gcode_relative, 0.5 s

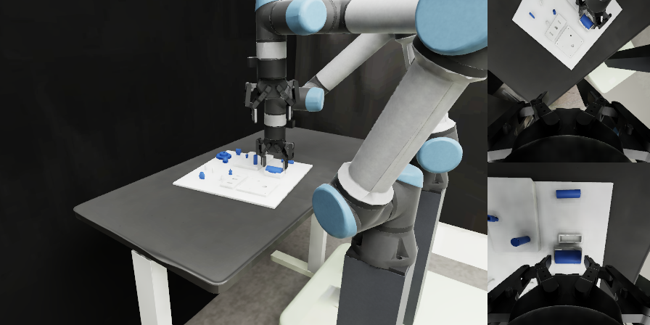R 454 15 45, -1 0 -100, -99 -14 1, 72. L 326 254 288, -4 1 -100, -67 -74 2, 85. Camera -154 1055 527, 54 -76 -37, -81 -58 0

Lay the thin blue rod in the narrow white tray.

T1 G91 G1 X2.9 Y-21.0 Z10.3 A0.0 B0.0 C0.0 S71.7
